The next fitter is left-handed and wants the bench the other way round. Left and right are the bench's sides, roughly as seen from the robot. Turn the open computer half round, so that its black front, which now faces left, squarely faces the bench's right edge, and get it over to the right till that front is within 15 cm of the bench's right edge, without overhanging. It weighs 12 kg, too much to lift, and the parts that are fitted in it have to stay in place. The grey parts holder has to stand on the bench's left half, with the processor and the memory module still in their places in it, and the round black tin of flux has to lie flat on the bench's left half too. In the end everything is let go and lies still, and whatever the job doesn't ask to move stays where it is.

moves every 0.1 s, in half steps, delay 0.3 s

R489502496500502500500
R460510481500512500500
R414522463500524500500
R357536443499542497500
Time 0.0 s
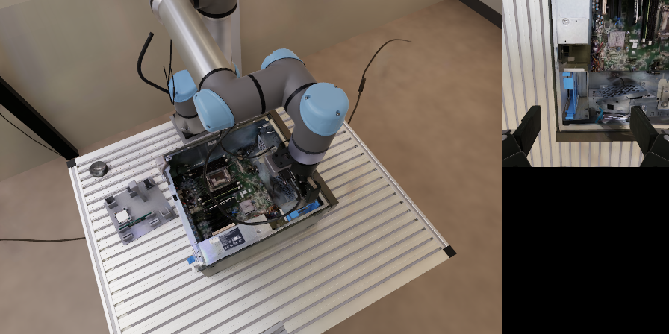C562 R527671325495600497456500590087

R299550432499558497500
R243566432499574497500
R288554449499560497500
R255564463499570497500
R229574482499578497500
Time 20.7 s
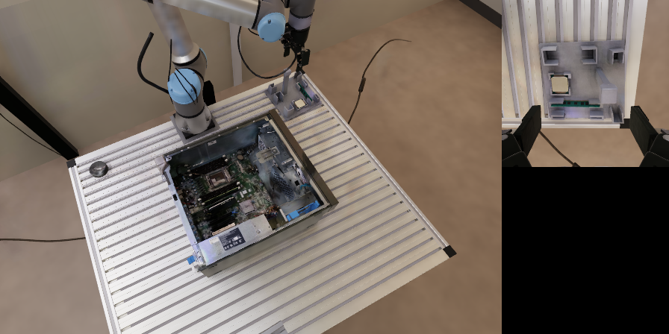C562 R541700467499600499453500588087

hold
hold
hold
hold
R499502502
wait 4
R493502491499510497460
R486502482500518496460
R479502471498528493460
R480500469498528493490
R477500465498532493460
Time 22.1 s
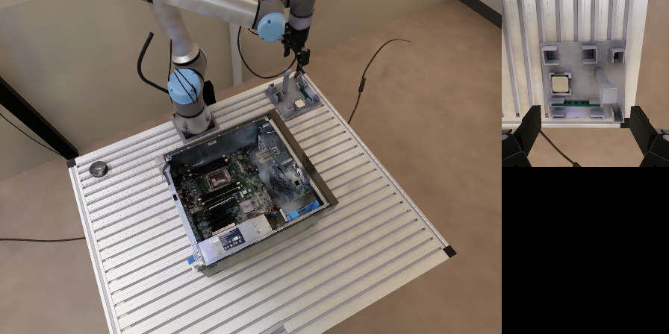C562 R540701467500600499455500589087

R476500463498534493460
R474500460497536492460
R477498465498534493460
R476498463497534492461
R476498463498534493476
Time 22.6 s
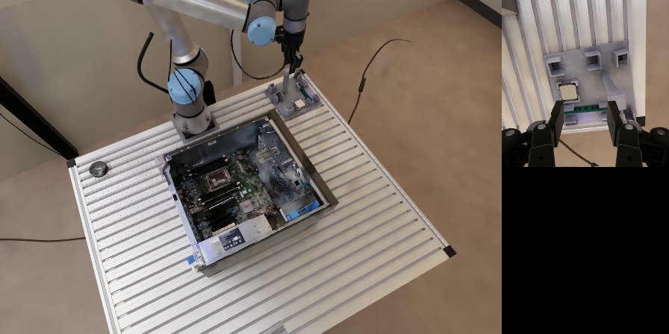C562 R537701463503600498468502595043

R474500460497536492490
R477500465498532493493
R476500463498534493500
R476500463498534493500
R474500460498536493500
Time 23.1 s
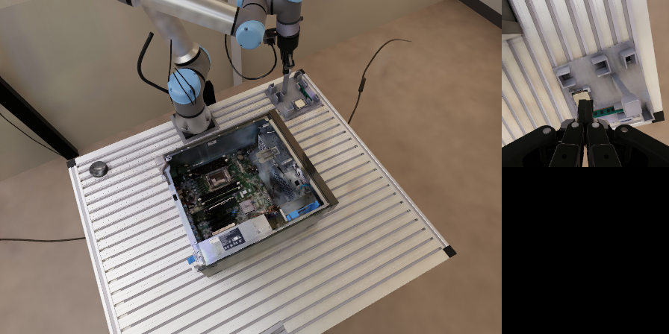C562 R533701457506600496488505599000

R475500465498534495500
R476500463498534493500
R474500462497536492500
R474500462497536492500
R477500465497534492500
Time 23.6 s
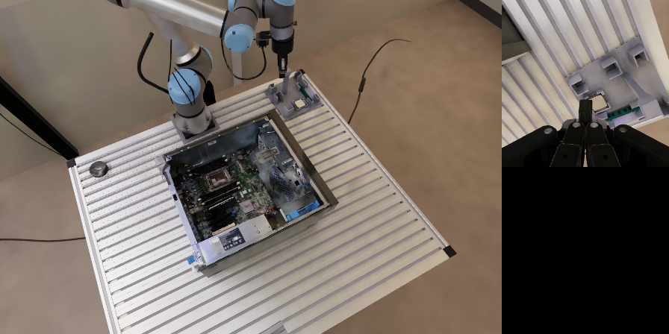C562 R530701452508600494504505600000

R475500465498534493500
R476500463498534493500
R473500460498536493500
R476500463498532493500
R476500463498534493500
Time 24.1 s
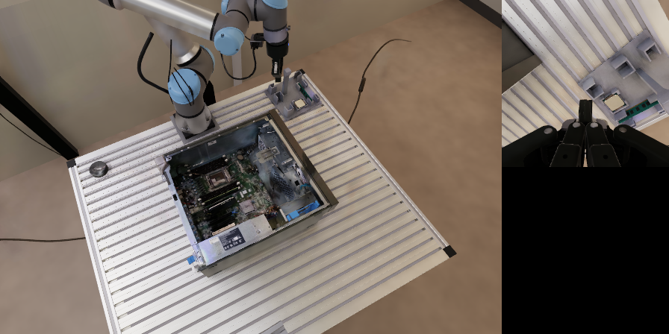C562 R526701446510599491523506597000

R476500463497536492500
R474500462497538492500
R475500465496534494500
R475500465498534495500
R474500462498534493500
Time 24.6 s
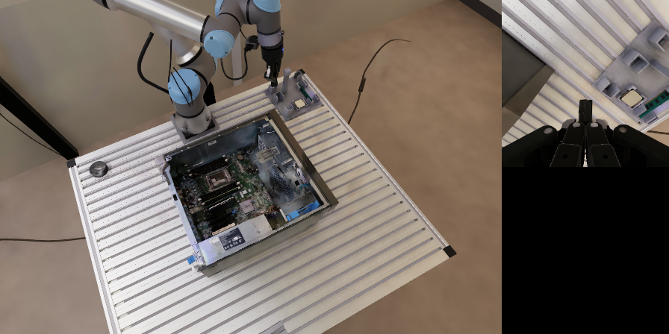C562 R522702441512599489539506592000

R472500461498536493500
R475500465498532493500
R473500464498534493500
R473500464498534495500
R474502462498534495500
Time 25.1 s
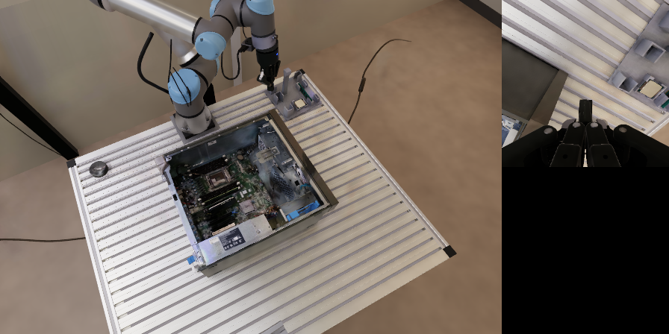C562 R518702436513598485555506583000

R475502465498534495500
R476502467498532495500
R477500470498530495500
R478500473498526495500
R480500473498524495500
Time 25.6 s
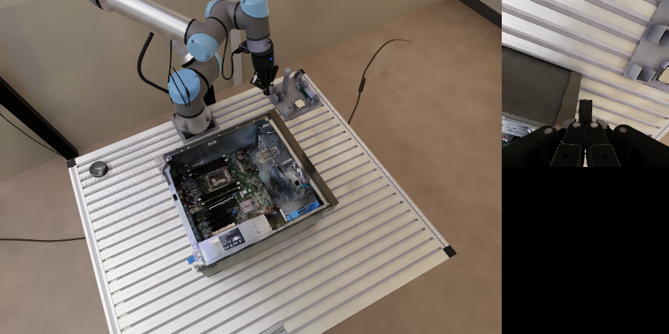C562 R515702430513598482569504572000

R481500476498522495500
R484500479500520496500
R487500482499516497500
R489500483499516497500
R489500485499514497500
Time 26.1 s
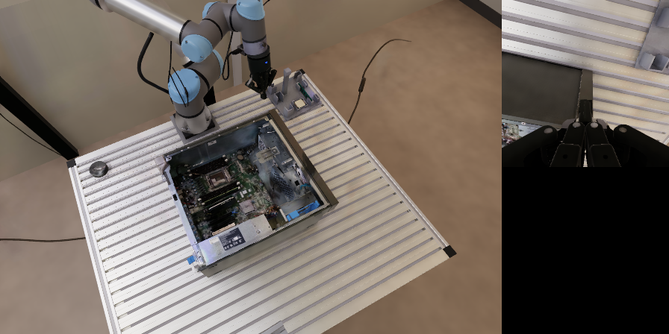C562 R512702426513597479578503562000

R489500485499514497500
R490500488499512497500
R490500488499512497500
R492500488499510497500
R491500490499508497500
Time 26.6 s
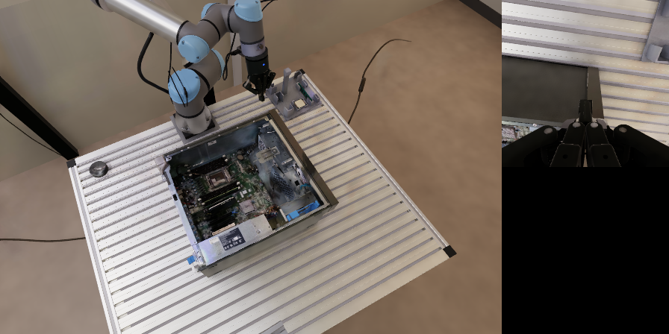C562 R510702424512597478583502556000

R493500491499508497500
R493500491501508498500
R495500492500508500500
R495500492500508500500
R494500493500506500500
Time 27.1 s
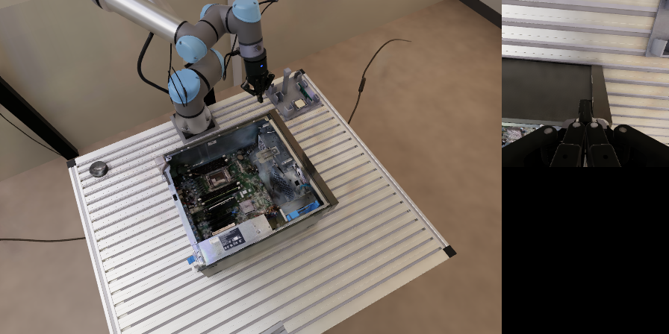C562 R509702422512596477586501551000

R495500492498506499500
R495500492499506497500
R494500493499508497500
R495498492499508497500
R495498492499508497500
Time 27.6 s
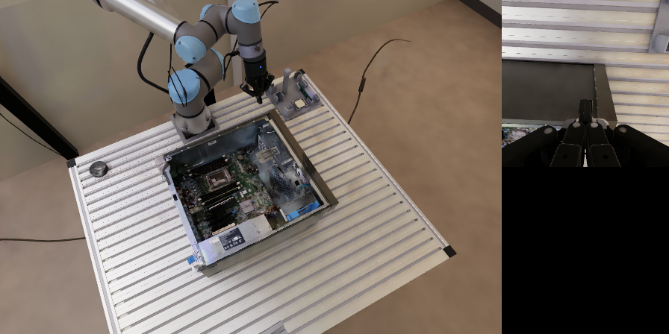C562 R508702421512596476587501549000

R496498494
R496498494
R497500497
hold
hold
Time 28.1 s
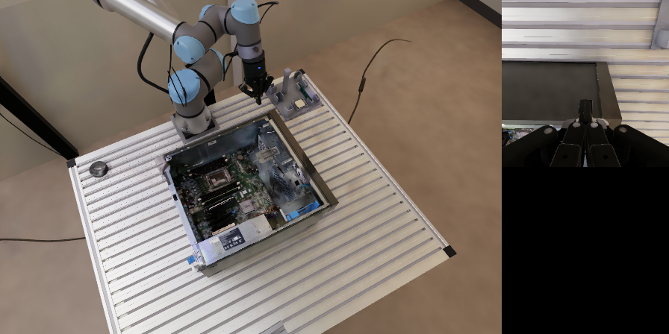C562 R507702420512596475589501545000

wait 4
R507522494
R515572484
R515622478
R512634479
R506610485
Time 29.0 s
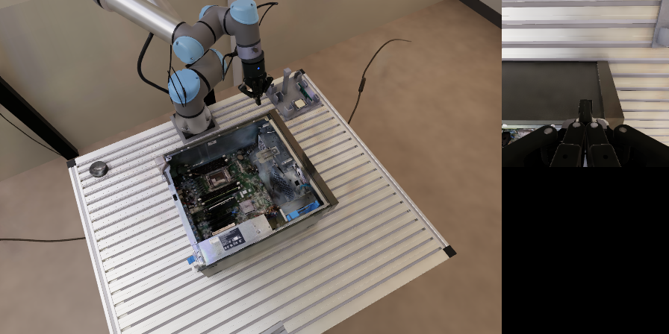C562 R507704420512596475590500544000

R501574492
R499540497
R500520500
R500510500
R500504500
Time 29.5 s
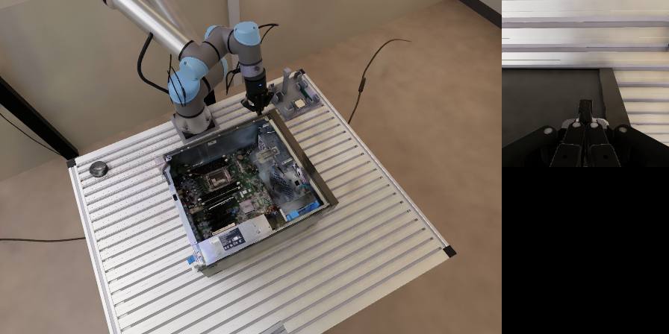C562 R509719417512596475590500544000

hold
hold
R504496495502500501500
R508494490
R518496486
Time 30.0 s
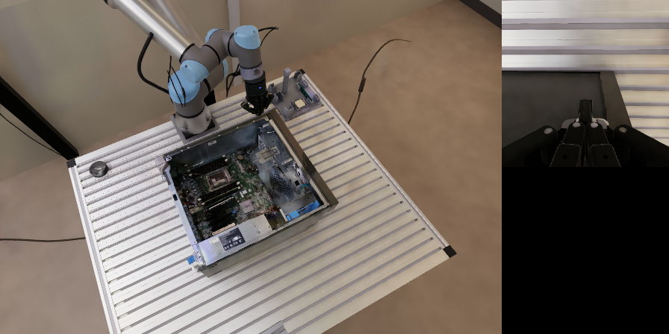C562 R509721417512596475590500545000

R530496484502502501500
R539498483
R544498480500504500500
R548500482500506500500
R551498479498506499500
R549494478498506499500
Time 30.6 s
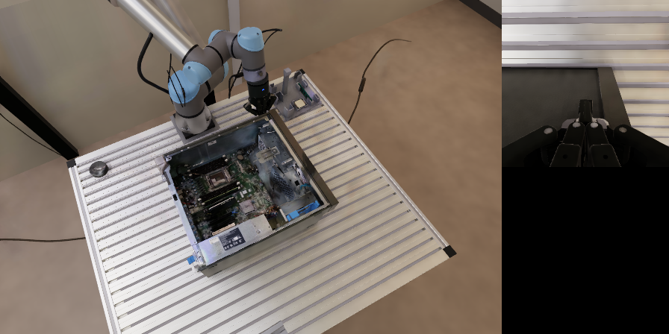C562 R512721415511597476590501544000

R559498473498510499500
R565492469497510497500
R576490465497512497500
R574490464497512497500
R581490460497514497500
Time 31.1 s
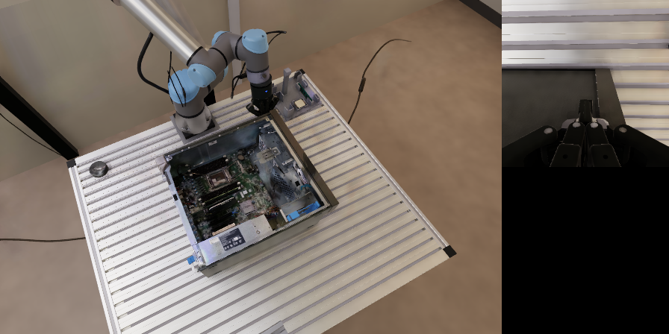C562 R515722414509597477590501543000

R584490459497514497500
R592492456497516497500
R587490456495516496500
R596490451495518496500
R588490454495516496500
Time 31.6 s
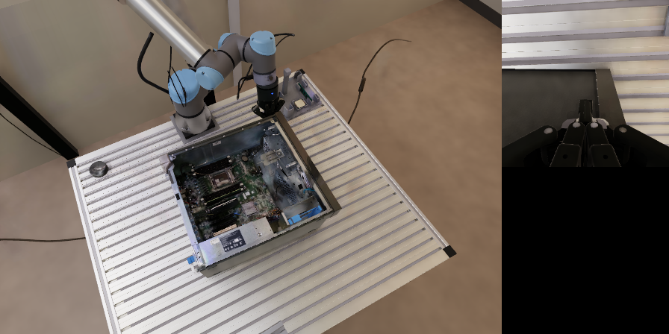C562 R518722413508597477592502540000

R591490453497516497500
R583490457496514494500
R567492464497512497500
R554494469497510497500
R549494472499510497500
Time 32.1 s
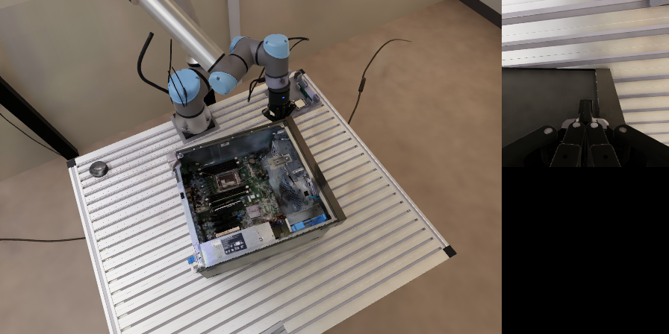C562 R528722408507597476594502534000

R547492471499510497500
R551492468499512497500
R558492464499512497500
R568492457499514497500
R568488455497514497500
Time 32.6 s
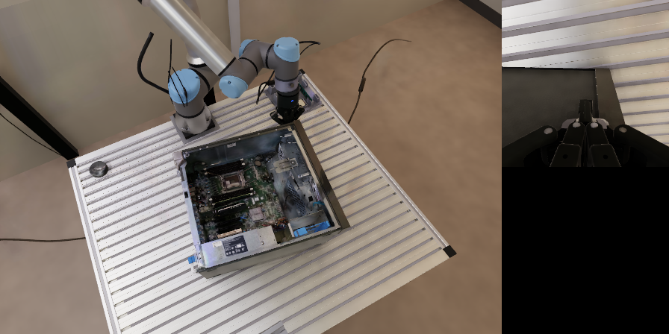C562 R534722404507597475595501530000

R560492461498512499500
R569492453497514497500
R572490450497516497500
R584492442497518497500
R579490444497516497500
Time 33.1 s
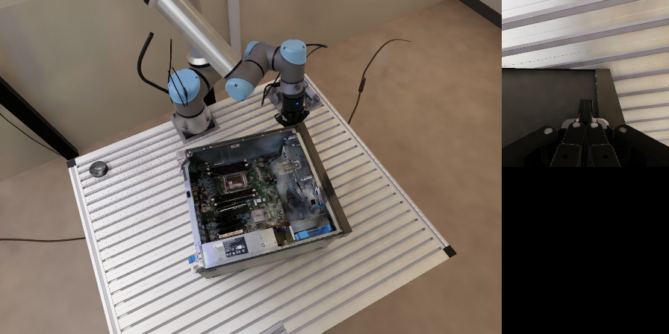C562 R538723402505597475596501526000

R563492453496514499500
R559492458498512499500
R565492452498514499500
R563490451499514497500
R569490447499516497500
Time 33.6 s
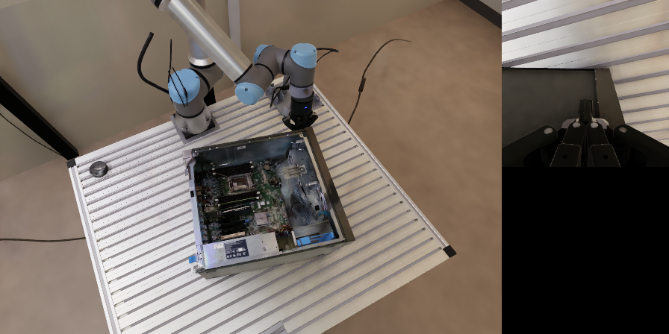C562 R545723397504597475598501521000

R573488442497516497500
R582488435497518497500
R575486437497516497500
R575490439497516497500
R564490445497514497500
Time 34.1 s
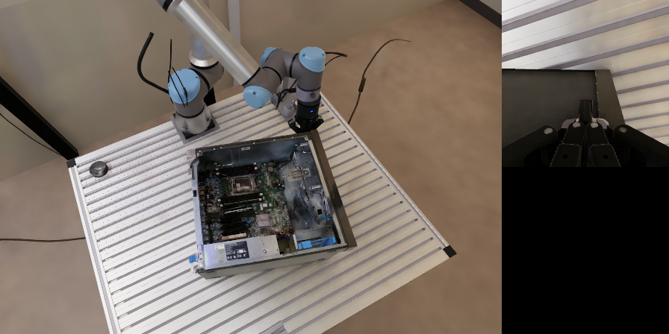C562 R550723394503597475599502517000

R552494453498512499500
R544496457498512499500
R541496460498512499500
R539496459498512499500
R539494459498512499500
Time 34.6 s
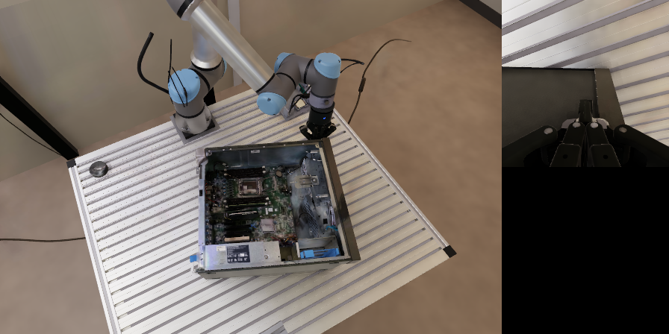C562 R559723386501597474600501510000

R539494459498510499500
R536494460498510499500
R535496460499510497500
R535496460499510497500
R535496460499510497500
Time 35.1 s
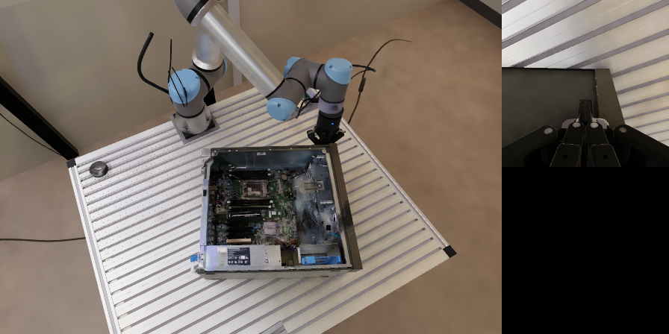C562 R565723381500597474600501504000

R535494458498510499500
R543494448498512499500
R547492443498514499500
R554492437498516499500
R555490433497516497500
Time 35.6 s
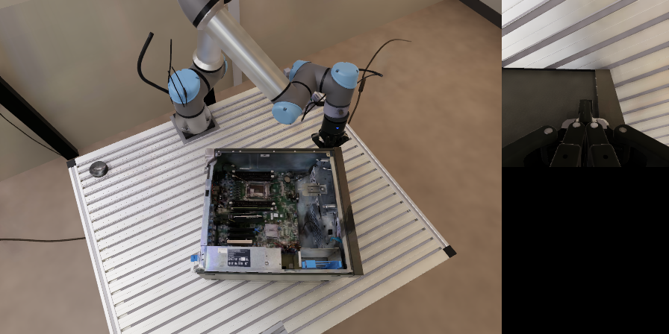C562 R567724378499597474600501501000

R561490425497518497500
R556488427497516497500
R544490440498514499500
R548490437498514499500
R545492438498514499500
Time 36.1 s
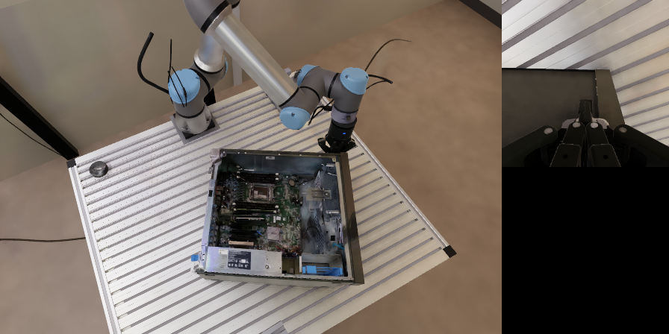C562 R572724373498597474600501496000

R537494448498512499500
R533496453498512499500
R530496454498512499500
R529496453498510499500
R529494453498510499500
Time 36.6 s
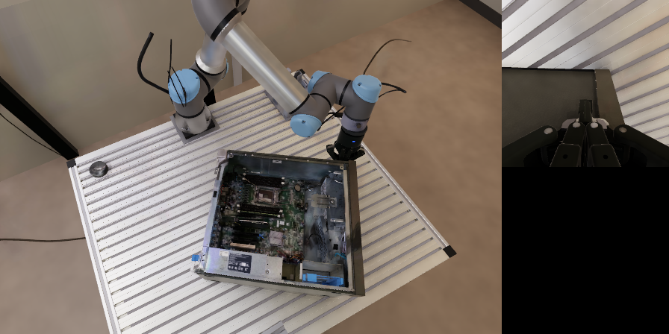C562 R579723365496597474599501490000

R529494451498510499500
R529494451498510499500
R528494455498510499500
R526494454498510499500
R526494454498510499500
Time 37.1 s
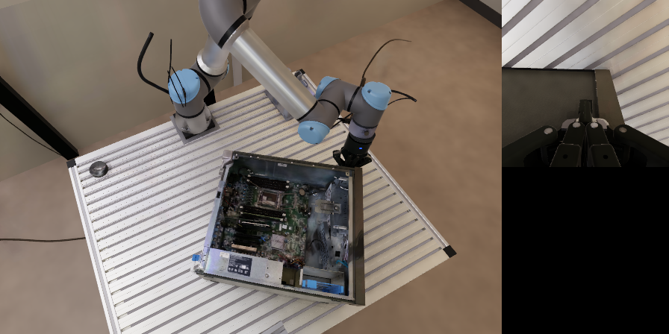C562 R583724358495597475599501485000

R526494454498512499500
R525492452498512499500
R525492452498512499500
R525492452498510499500
R522494459498508499500
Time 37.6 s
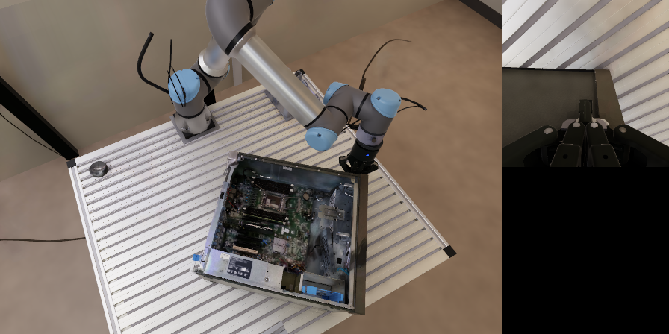C562 R587724353494597475598501480000

R517490477498506499500
R517486489
R519452494
R519416501
R515388510
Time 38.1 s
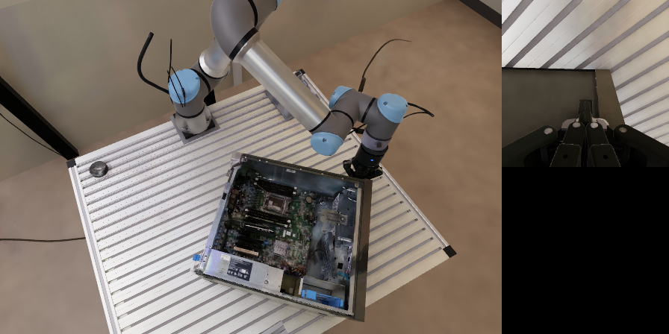C562 R589724349493597475597501477000

R512366513
R513338518
R513340518
R510342519
R505392515
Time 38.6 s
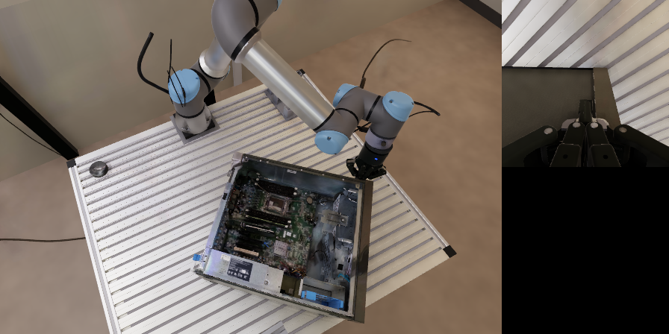C562 R590719349492596475597502475000

R502428511
R502456507
R500474504
R500500500
R500500500
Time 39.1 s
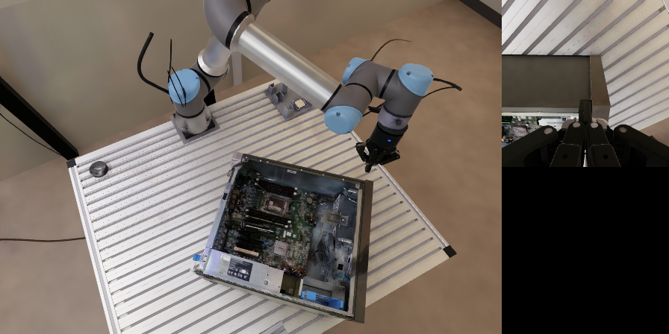C562 R592700351492596475597501475000

hold
hold
hold
hold
hold
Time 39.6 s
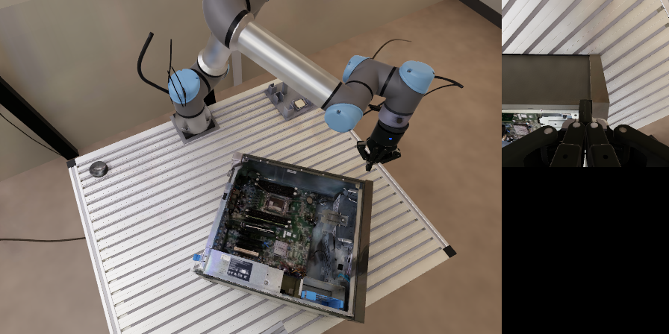C562 R592699351492596474597501475000

hold
R493498489
R473500453504500501500
R440504400
R395508336507500503500
R346510281510500502500
R365508314508500501500
R325510286510500502500
R365506342506500500500
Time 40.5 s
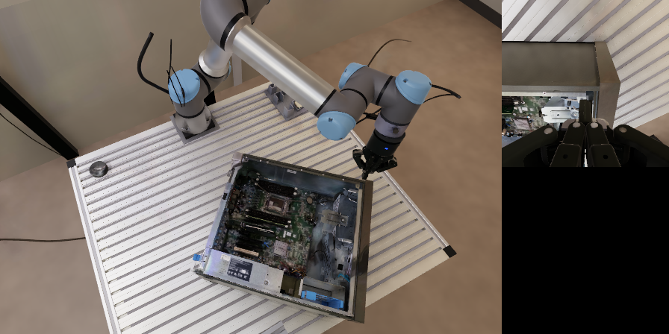C562 R585699341492597476597502475000

R314508309509500499500
R353506357506500500500
R294508321507500498500
R335506365
R276508336505500498500
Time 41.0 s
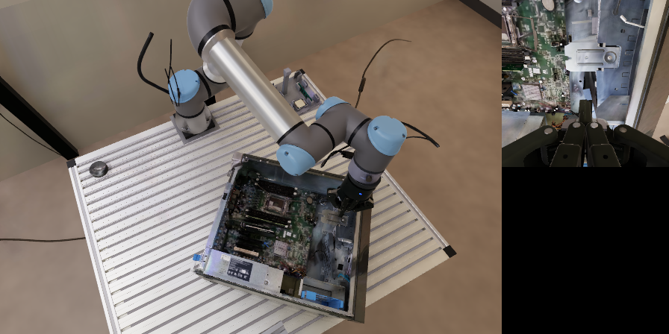C562 R560700309491598480597503475000

R322506377
R264506357503500497500
R316504394
R263506380503500497500
R317504413
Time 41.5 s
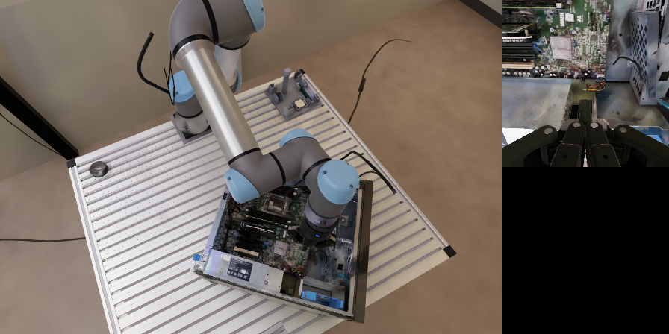C562 R534701289492598483597503475000

R273504405
R247504410501500496500
R293504430
R287504441
R310504454
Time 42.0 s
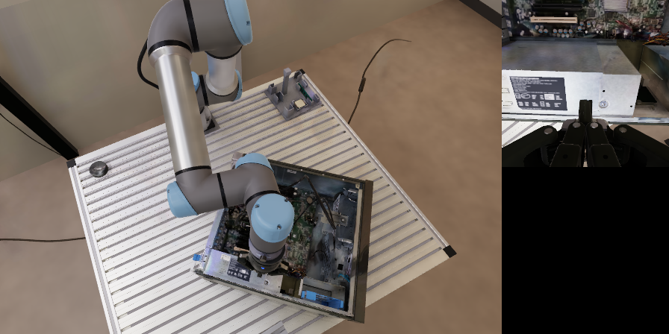C562 R503702272493598484597502475000

R344502466
R389502477
R432502487
R464500493
R482500497
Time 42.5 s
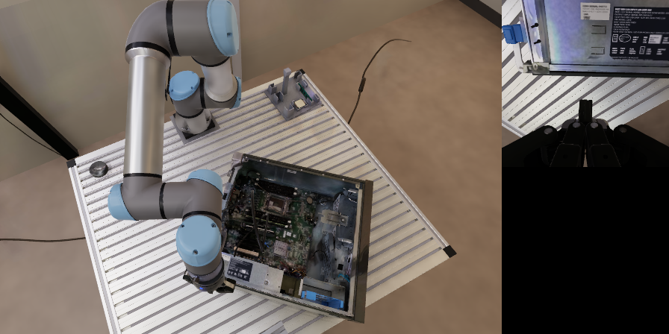C562 R472702263495599484597501475000

R492500499
hold
R504500501
R508500501
R508500501
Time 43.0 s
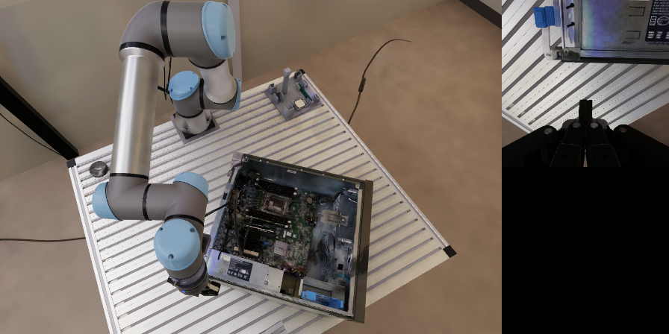C562 R465702262495599484597501475000

R508500501
R506500500
hold
hold
hold
hold
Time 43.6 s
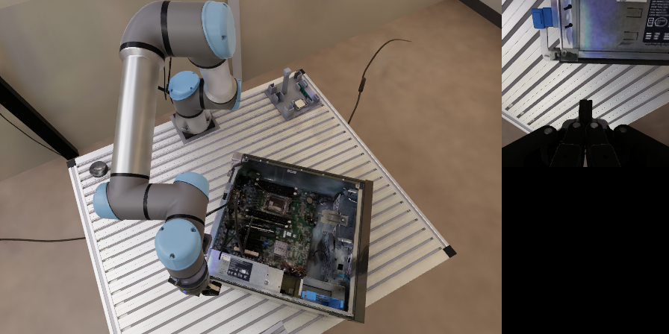C562 R466702262495599484597501475000

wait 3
R498508499503500499500
R497524501512500496500
R499546502526498493500
R502568507540498490500
R504584512552498488500
R506590519560500484500
R506588524560500484500
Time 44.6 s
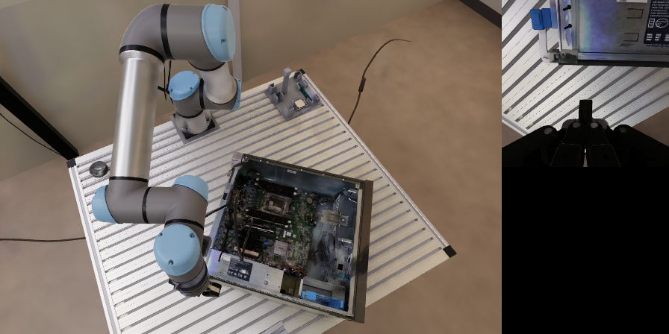C562 R466705262496599489597501475000

R505576526555502485500
R504558523543502488500
R503538516531502492500
R502522511519500494500
R502512507510500497500
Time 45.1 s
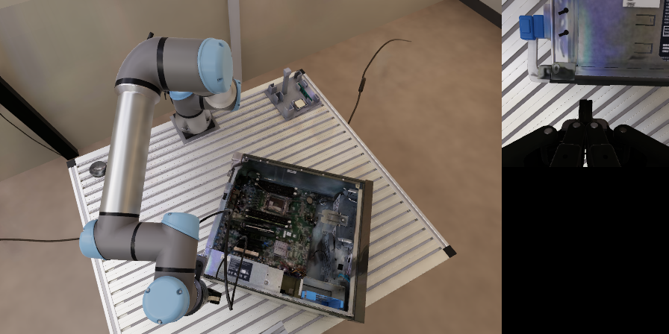C562 R467717265503598517597501476000

R501506503
R501504503
hold
R502502507
R503504514
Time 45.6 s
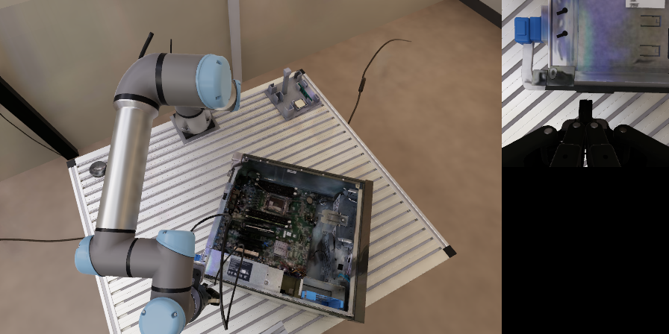C562 R467721267506596527597501475000

R503506527500502500500
R504504536500504500500
R503500542500506500500
R501500548500508500500
R500502549498508499500
R499502547500506500500
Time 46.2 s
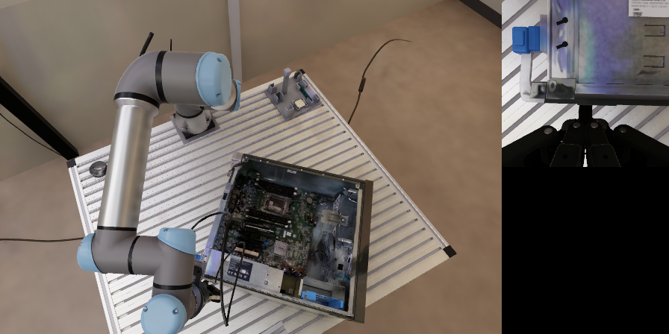C562 R467722269506596528597501475000

R503502548500506500500
R503500548500506500500
R502500552502508501500
R501498554502508501500
R501498554503510499500
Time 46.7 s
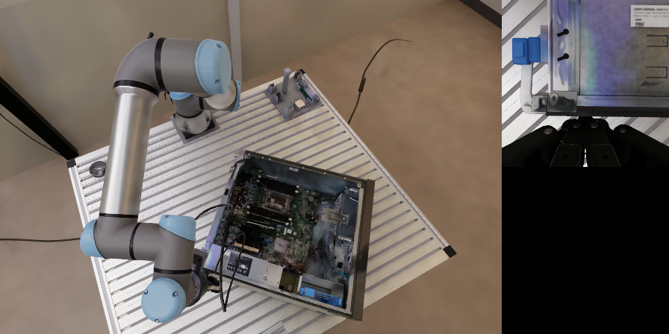C562 R467722275507596527596501471000

R502498556501510498500
R502498550501508498500
R502500550500508500500
R504500551500508500500
R504500553500508500500
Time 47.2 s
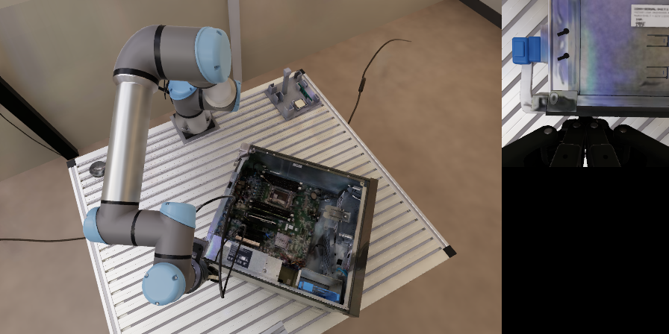C562 R467722282509596527594501467000

R505500555502510501500
R505498555502510501500
R505498555502510501500
R504498551500508500500
R505500549501508498500
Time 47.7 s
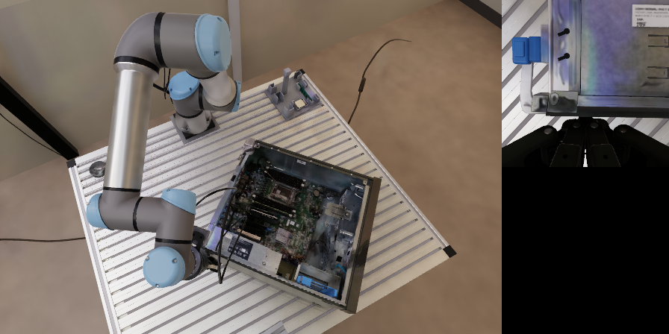C562 R467722289510596526593501463000

R506500552501508498500
R506500552501508498500
R507500554500510500500
R507500556500510500500
R508500557502510501500
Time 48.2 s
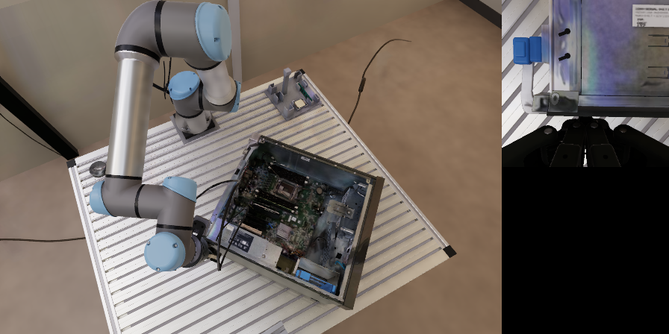C562 R467722296511596526591501459000

R507500554502508501500
R509500555502508501500
R509500555501508498500
R511500556501510498500
R511500556501510498500
